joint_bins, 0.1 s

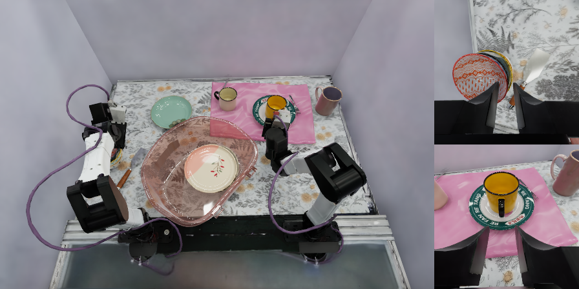R joints 27 97 33 52 40 8, 410 -207 103, 97 -21 -15, -22 -98 1, 42. L joints 17 80 62 -39 -4 22, 311 429 134, 51 24 -82, 2 -96 -26, 25. Camera -183 16 952, 51 2 -86, 0 -100 -3

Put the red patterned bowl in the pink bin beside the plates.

128 128 128 128 128 128 118 128 128 128 128 128 128 68
